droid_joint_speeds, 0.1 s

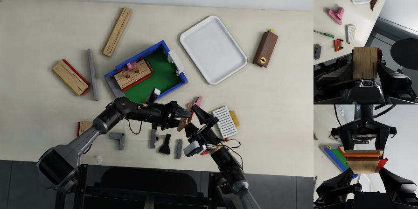R joints 19 66 -9 -28 -48 -38, 256 -133 218, 77 63 -9, 42 -39 82, 73. L joints -38 101 -67 -86 50 -6, 238 -105 234, -4 -92 -39, 41 -37 83, 64. Camera 127 -26 1315, 14 1 -99, 7 -100 0

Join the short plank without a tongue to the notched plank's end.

[0.02, 0.00, 0.00, 0.03, -0.02, -0.02, 0.00, 0.00, 0.00, 0.00, 0.00, 0.00, 0.00, 0.77]
